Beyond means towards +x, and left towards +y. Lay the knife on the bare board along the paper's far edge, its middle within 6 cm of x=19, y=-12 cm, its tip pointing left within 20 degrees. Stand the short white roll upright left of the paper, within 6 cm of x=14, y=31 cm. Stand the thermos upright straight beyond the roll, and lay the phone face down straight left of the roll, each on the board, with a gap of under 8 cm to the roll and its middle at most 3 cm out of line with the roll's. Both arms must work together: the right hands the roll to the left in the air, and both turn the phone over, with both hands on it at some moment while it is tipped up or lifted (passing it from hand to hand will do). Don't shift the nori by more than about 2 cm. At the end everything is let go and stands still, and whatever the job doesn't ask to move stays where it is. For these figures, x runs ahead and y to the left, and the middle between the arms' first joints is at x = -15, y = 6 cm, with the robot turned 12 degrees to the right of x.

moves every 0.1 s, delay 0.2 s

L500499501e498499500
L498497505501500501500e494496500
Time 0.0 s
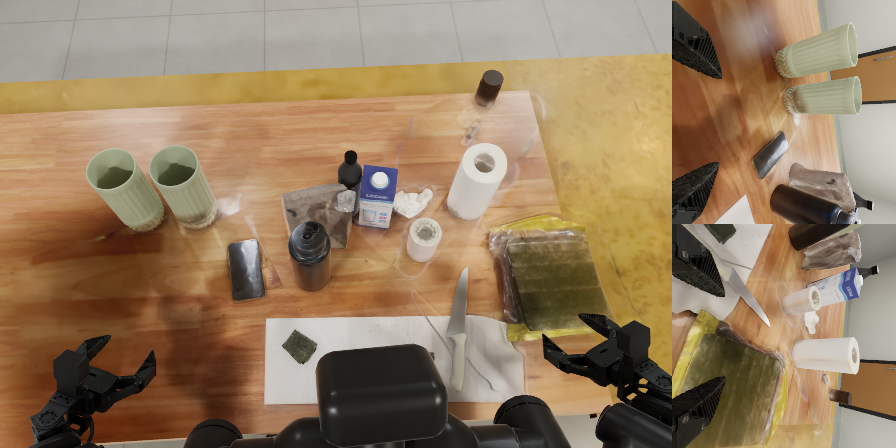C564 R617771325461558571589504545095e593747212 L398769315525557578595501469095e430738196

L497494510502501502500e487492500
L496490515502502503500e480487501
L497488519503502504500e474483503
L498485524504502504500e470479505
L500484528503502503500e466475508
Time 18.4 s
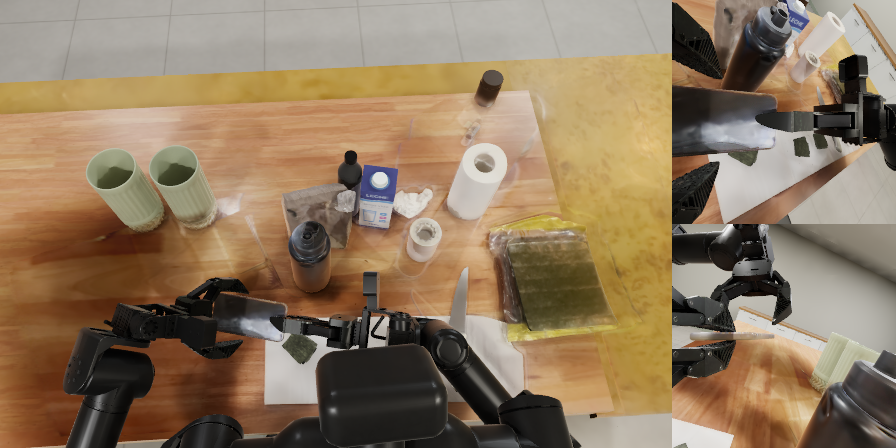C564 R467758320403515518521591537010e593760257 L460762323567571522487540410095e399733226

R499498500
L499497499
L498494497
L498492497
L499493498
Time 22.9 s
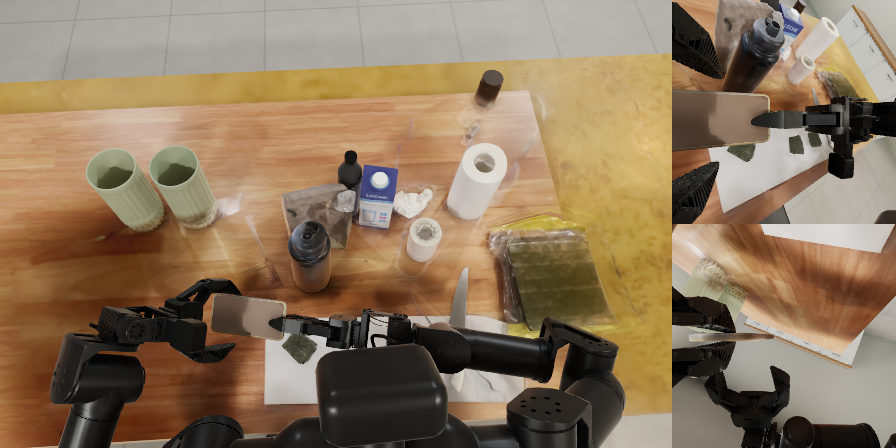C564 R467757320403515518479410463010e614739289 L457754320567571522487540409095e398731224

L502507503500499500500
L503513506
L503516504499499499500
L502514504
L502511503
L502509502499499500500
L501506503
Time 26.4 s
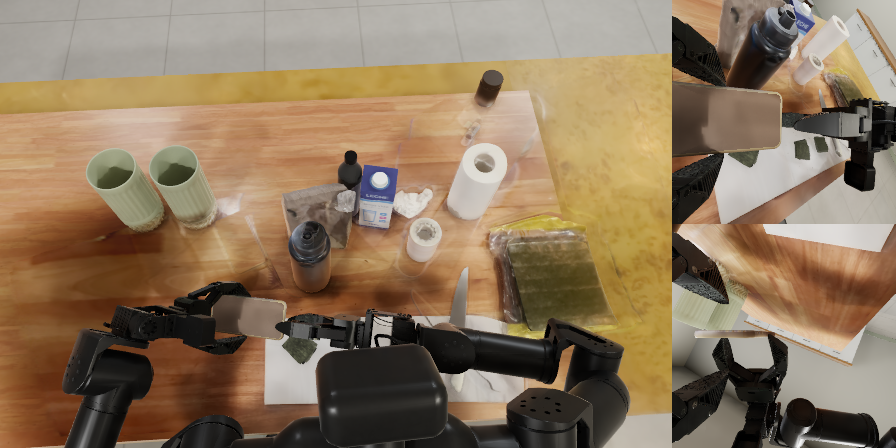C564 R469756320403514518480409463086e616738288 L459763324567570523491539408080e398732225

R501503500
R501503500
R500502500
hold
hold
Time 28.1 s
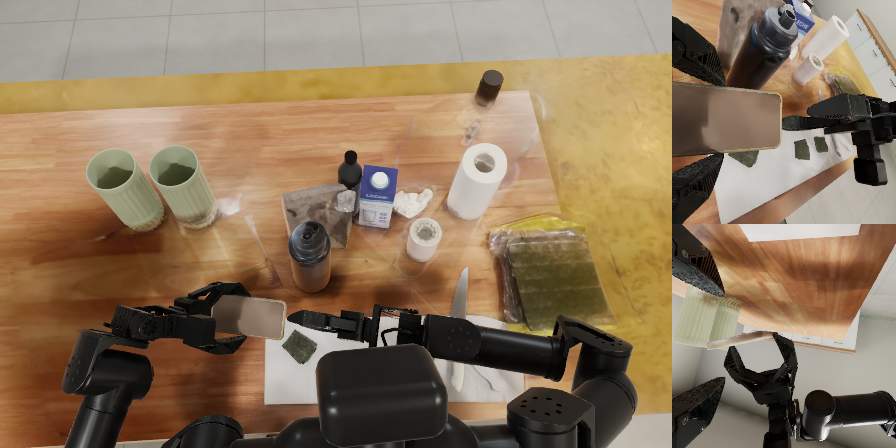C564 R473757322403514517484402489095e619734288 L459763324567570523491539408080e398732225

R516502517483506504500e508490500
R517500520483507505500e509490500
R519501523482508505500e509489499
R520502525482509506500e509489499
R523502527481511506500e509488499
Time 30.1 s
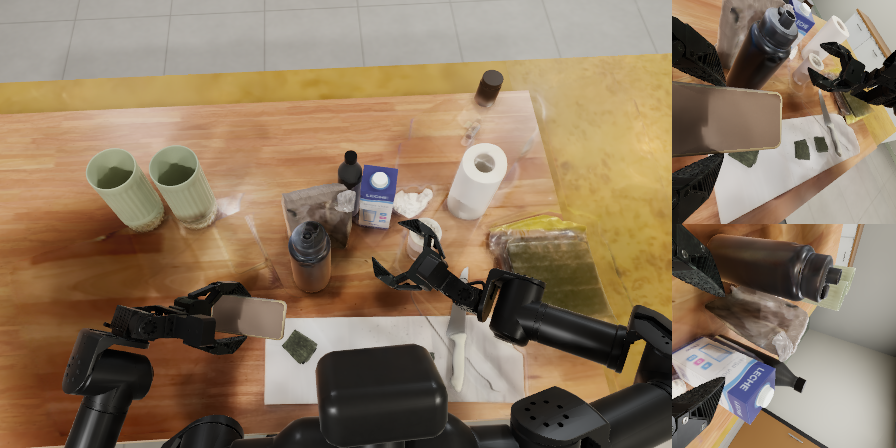C564 R528769375436531570564472571095e635713284 L459763324567570523491539409080e398732225

R537512512489514504500e505491495
R535513510489513504500e504492495
R532512507490512503500e504493496
R529510505491511502500e503493496
R525509503492510502500e503494496
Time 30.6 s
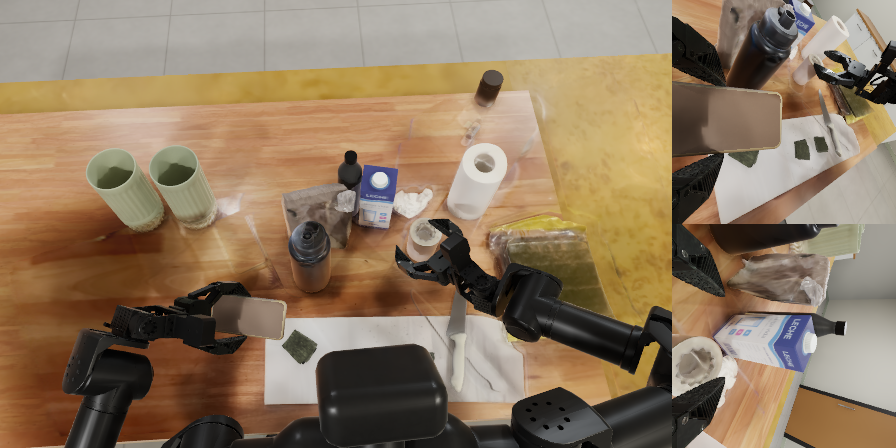C564 R545775381451543576581491558095e637709282 L459763324567570523491539409080e398732225

R521507503494508502500e502496497
R517507502495506502500e502497497
R513505501496505501500e501497498
R508503501498503500500e501498499
R504501500e500499500
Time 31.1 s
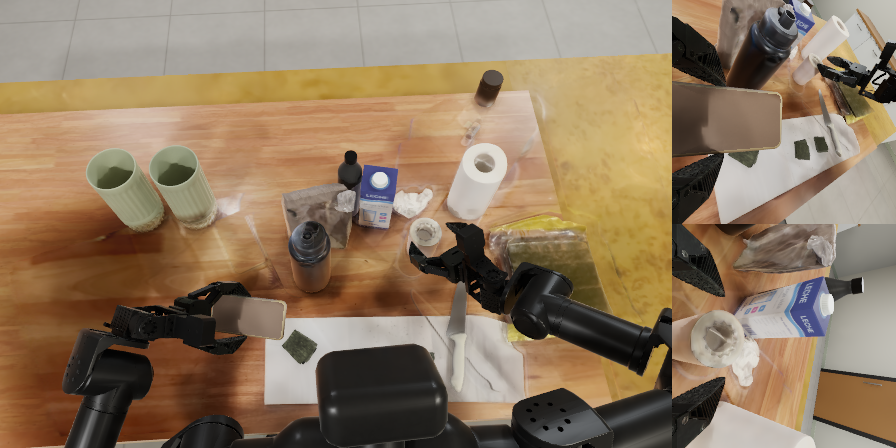C564 R553778382458549577588499548095e638707281 L459763324567570523491539409080e398732225

R502502499
R502502500
R501502499
hold
L492506500499498501490e501500496
L471523500495494502490e503499490
L443545494489488504490e505497482
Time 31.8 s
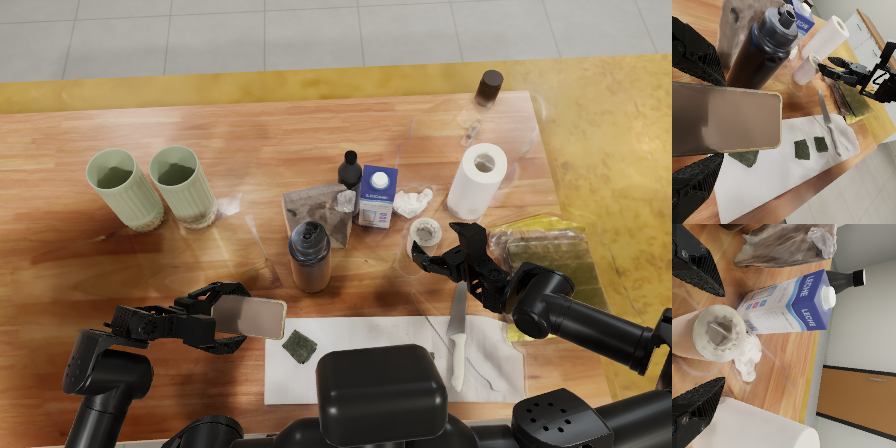C564 R555779382460550577589500546095e638706281 L458763324567571524491539409080e399731224

L420563482484483505490e506494476
L408571465481481506490e507492472
L405572447479480507490e508490471
L413563436480482506490e507489473
L432548438483486505490e506490479
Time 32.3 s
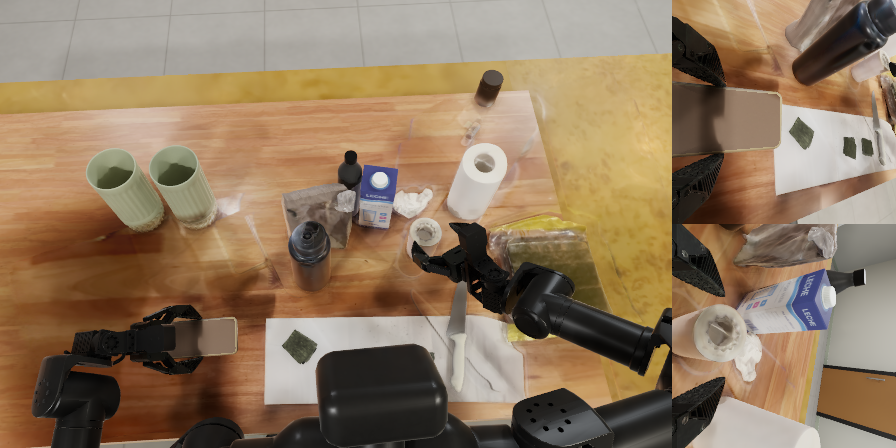C564 R555779382460550577589500546095e638706281 L426788314556580521511519402080e401729216

L457529455488491503490e504493487
L483512479495496501490e502496494
L496503494
L500501497
L500501497
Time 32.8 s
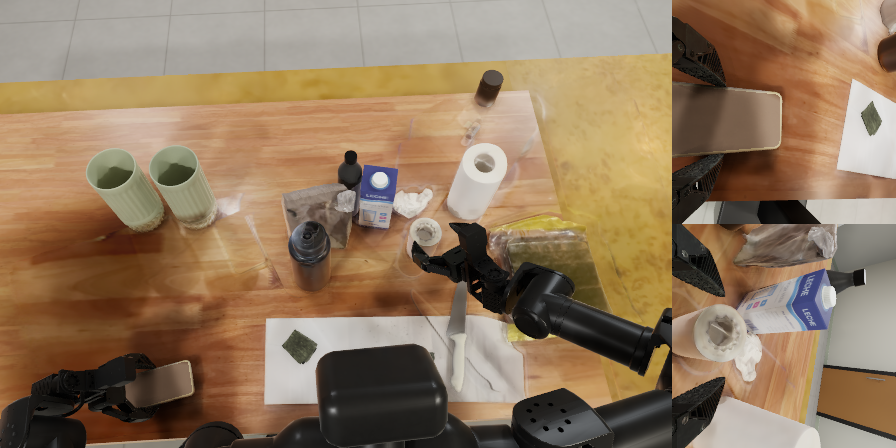C564 R555779382460550577589500546095e638706281 L403804294548586514527501404080e403726209

L500502497
L500502498
L499501498
L500501498
hold
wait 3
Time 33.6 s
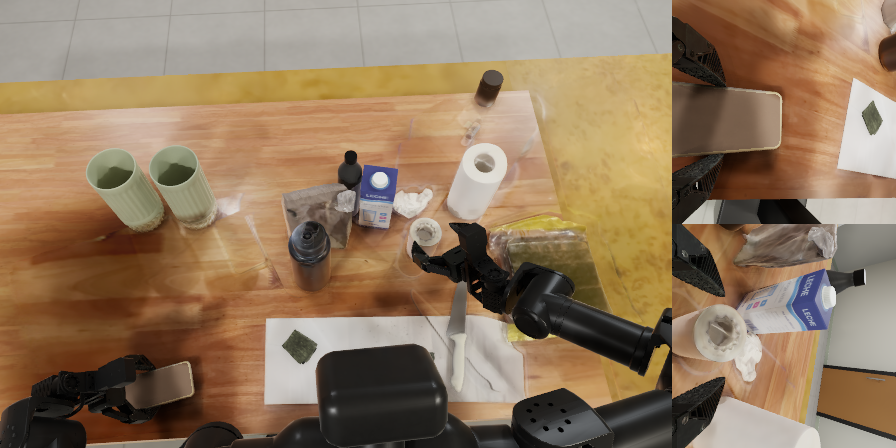C564 R555779382460550577589500546095e638707281 L403805293548586514527500404080e403726208

R499504502 L500503500
R498508503 L500505500
R498509503 L500506500
R498509503 L500505501
R498508503 L500504502
R497507503 L501503502
R497506502 L501503502
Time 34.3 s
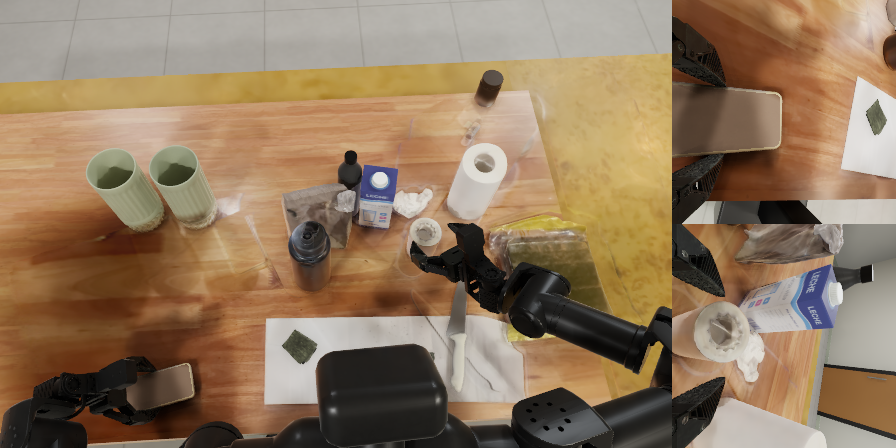C564 R554782383460550577589500546095e637708282 L402807293548587514527500404080e403726209

R497506502 L500503501
R498506502 L500503501
R498505502 L500502502
R498504501 L501502502
R498504501 L500502502
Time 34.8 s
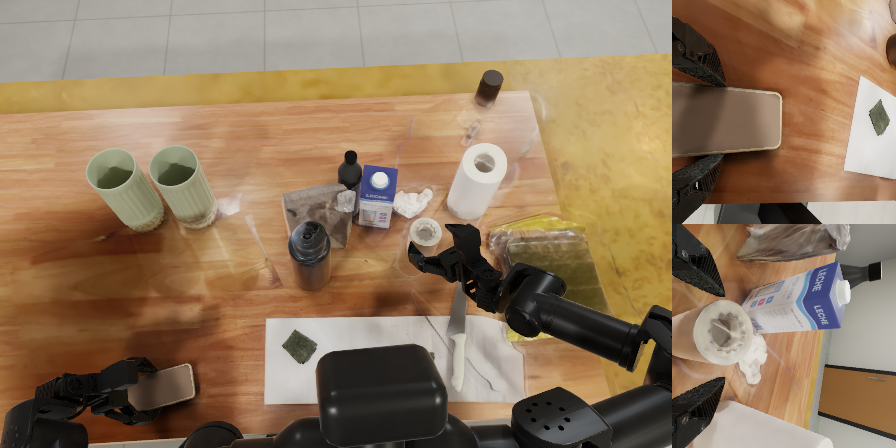C564 R554785384460550577589500546095e636710284 L403809293548586513527500404080e403727209

R498504501 L500502501
R498504502 L500502501
R498504502 L501502502
R498504501 L501502502
R498504501 L500502502
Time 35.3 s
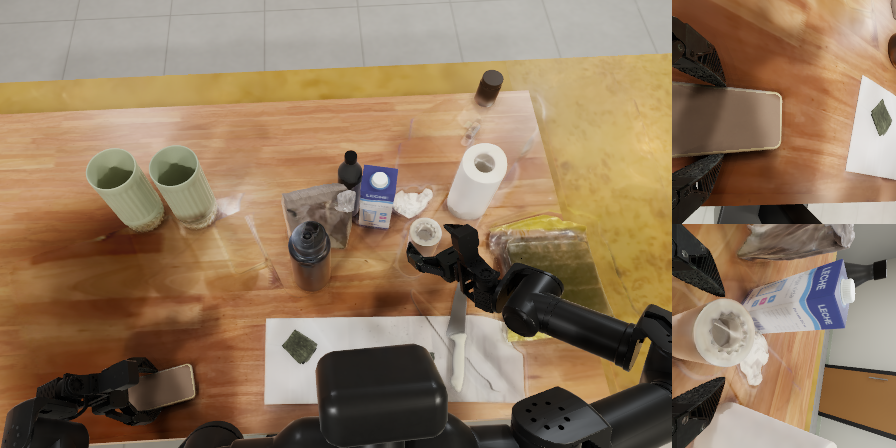C564 R553787385460550577589500546095e635712284 L402810293548587514527500404080e403727209

R498504501 L500502501
R498504502 L500502501
R498504501 L501502501
R498502501 L501502501
L500502501
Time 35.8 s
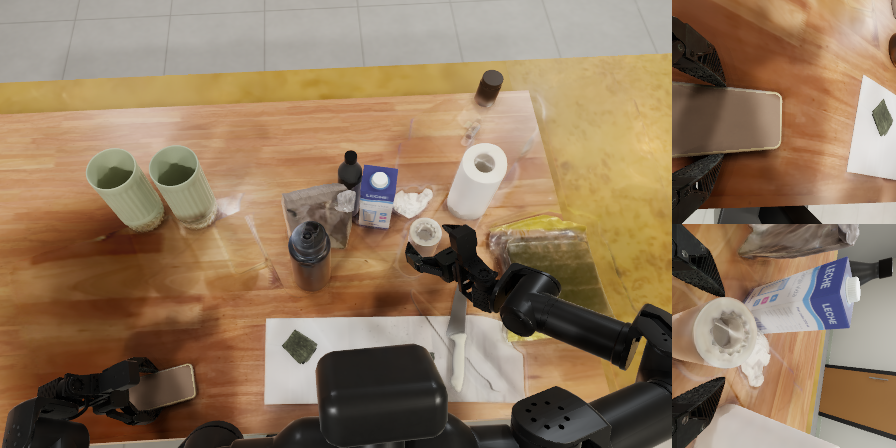C564 R553789386460550577589500546095e634713285 L402810293548586514527500404080e403727210

L500502500
L500502500
L500502500
L500502500
L500502500
L500502500
L500502500
L500502500
L500502500
L500502500
L500502500
R500500500500500500465 L500502500500500500515
R500500500500500500465 L500502500500500500515
R500500500500500500470 L500502499499500500512
R500500500500500500484 L500500500500500500507
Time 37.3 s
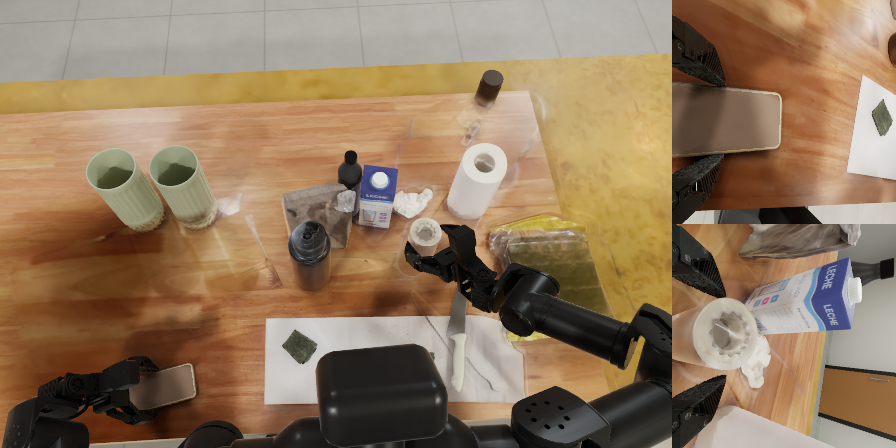C564 R552789386460550577589500546084e634713285 L403811293548586514527500404084e403727210

R500500500500500500488
R500500500500500500488
R500500500500500500488
hold
R500494500 L500494500
R500488500 L500488500
R500483501 L500484500
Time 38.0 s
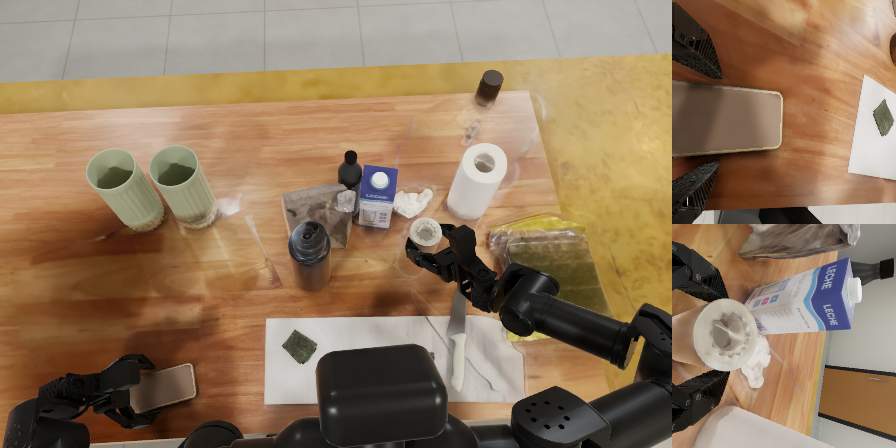C564 R552789385460550577589500547074e634713285 L403810293548586514527500404094e403727210

R501480503 L500485499
R501486502 L500490499
R501492502 L500496499
R501497501
R500497502
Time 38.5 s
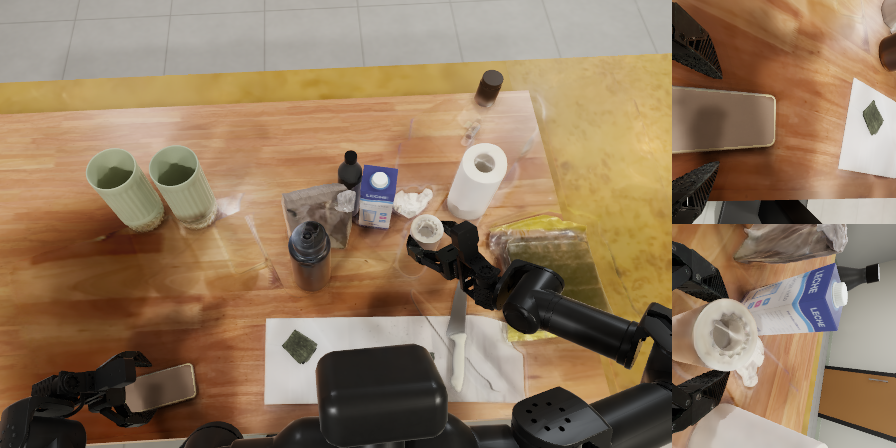C564 R552784385460551576588500547074e635710284 L402805293548587514527501404094e403726209

R500497502
R500497501
hold
hold
hold
hold
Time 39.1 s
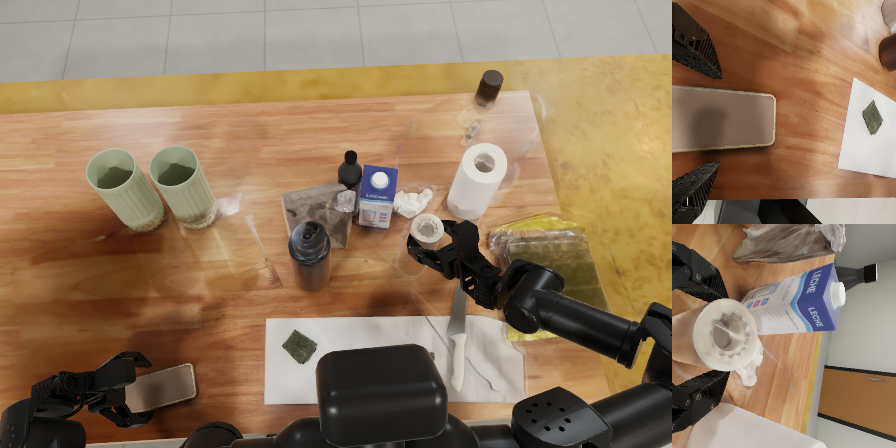C564 R552783385460550577589500546074e635711285 L403805293548586514527500404094e403726208

R486501493499496501490e499502501
R449501472498486501490e495507505
R405499441496472502490e490514510
R375493409495462503490e485521514
R373483389497457503490e482525515
R424486427499473503490e488516509
R438482425500475503490e487516508
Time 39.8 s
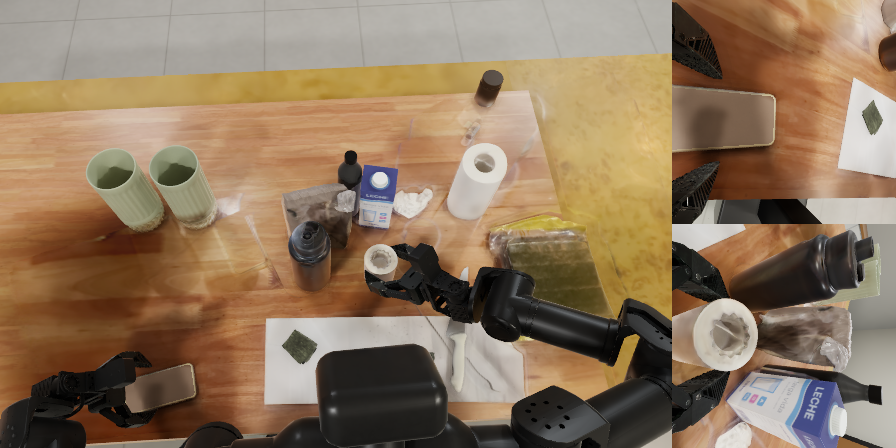C564 R516782357433553551562503578074e631715288 L403805293548586514527500404094e403726208

R437478405503468500490e484520509
R433468390503465503490e480524510
R458472418503474503490e483519506
R478483450502485501490e489512503
R491491480501494501490e495506502
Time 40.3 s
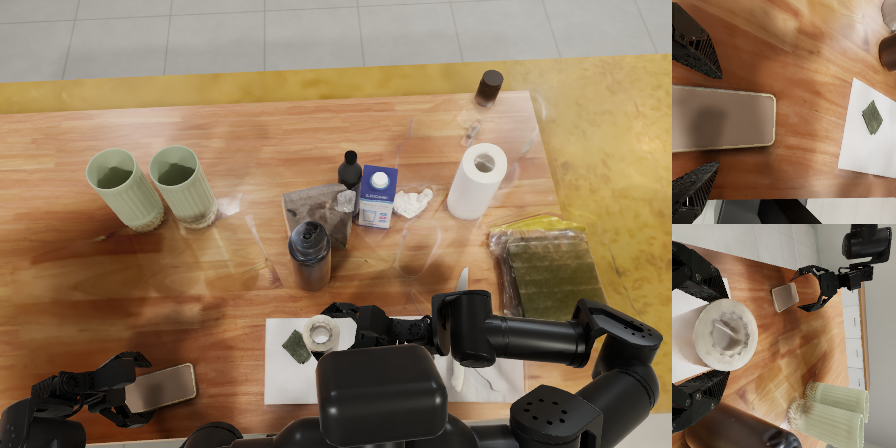C564 R484770308414551508510501600074e624725292 L403805293548586514527500404094e403726208

R497497495
hold
hold
hold
hold
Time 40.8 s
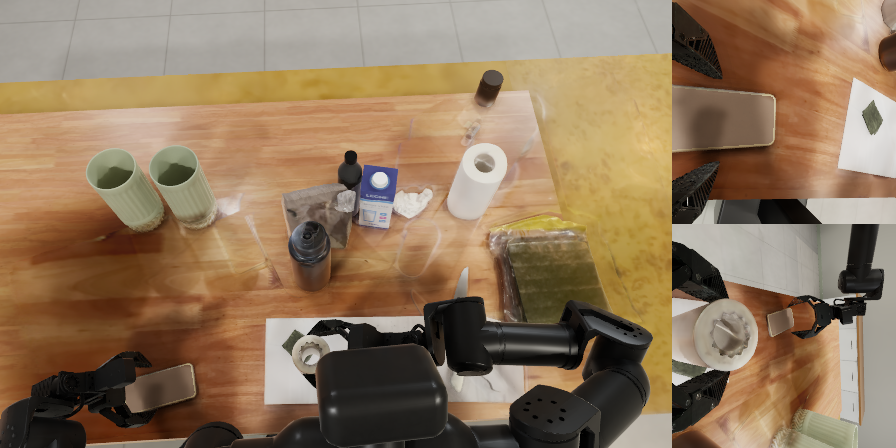C564 R482768303413550504504500600074e622727293 L403805293548586514527500404094e404726208

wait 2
L507501501e500499499
L526502504503501496500e502499496
L554503506506501491500e505498491
L578502504508500487500e508496485
L597495501508498483500e511494481
L607485497508496479500e512493479
L608473495507494477500e513491479
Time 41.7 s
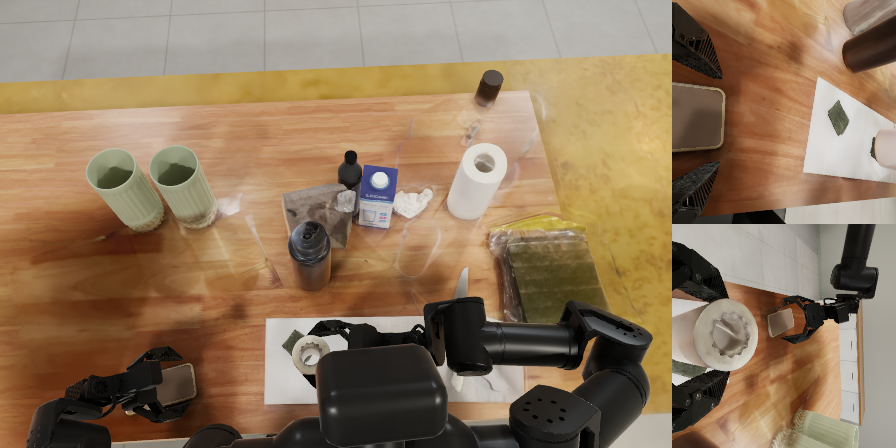C564 R482768303413550504504500600074e622727293 L431804299561575526530508405094e406724203

L601463494505491477500e513489479
L588457495504489478500e512488480
L570457495502489480500e511489483
L550464495500491484500e509491487
L529477497499495490500e505494492
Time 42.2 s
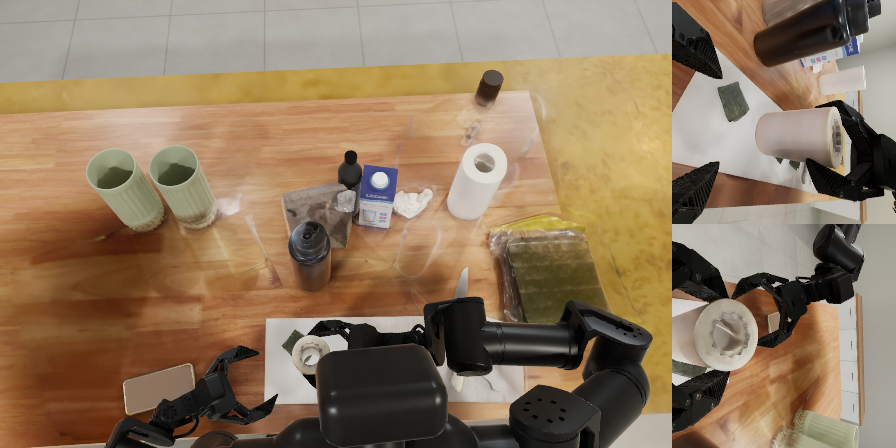C564 R482768303413550504504500600074e622727293 L476785300577544546549505413094e412720194

L512491498499498496500e502498497
L503499499
hold
hold
hold
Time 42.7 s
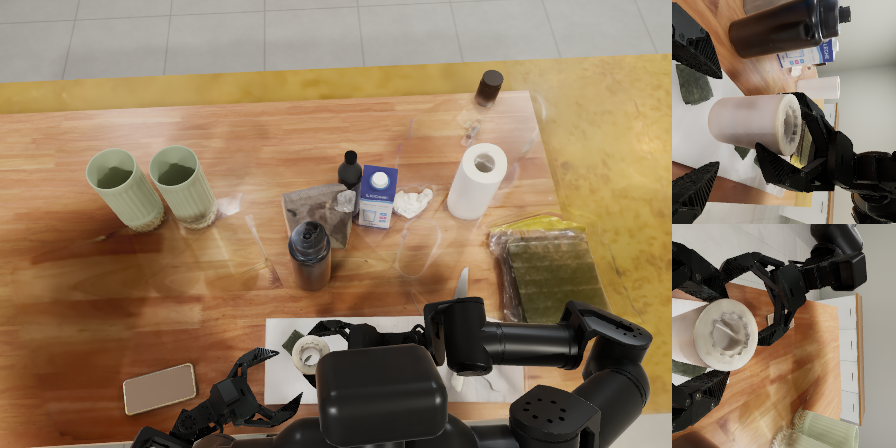C564 R482768303413550504504500600074e622727293 L483779300578537550554500416094e414718192

hold
L510499505
L517499510
L520496511
L512497507
L510498505
L509500505
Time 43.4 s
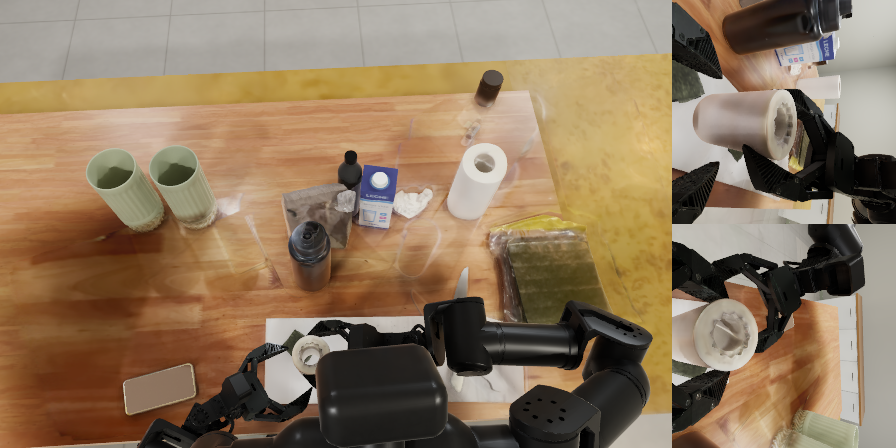C564 R482768303413550504504500600074e622727293 L489779303578537550554500416094e414722194

L510498506
L508498505
L506498504
L505499503
L505499503
